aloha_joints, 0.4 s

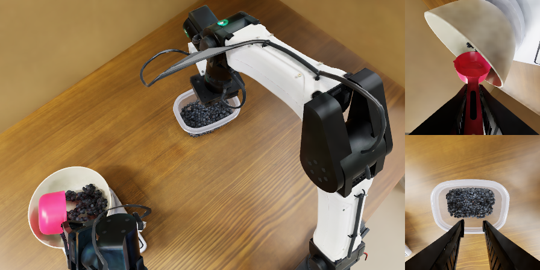R joints -10 116 96 -62 0 7, 417 -325 115, 16 -3 -99, -28 -96 -2, 28. L joints -42 97 48 7 -49 100, 382 82 140, 87 24 -44, -49 59 -64, 19. Camera 145 -44 745, 32 -29 -90, -68 -74 0
[-0.726, 1.699, 0.838, 0.129, -0.860, 1.752, 0.20, -0.175, 2.017, 1.682, -1.081, 0.004, 0.116, 0.30]

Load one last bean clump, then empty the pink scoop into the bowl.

[-0.725, 1.635, 1.101, -0.299, -0.849, 1.020, 0.00, -0.175, 2.017, 1.682, -1.081, 0.004, 0.116, 0.31]
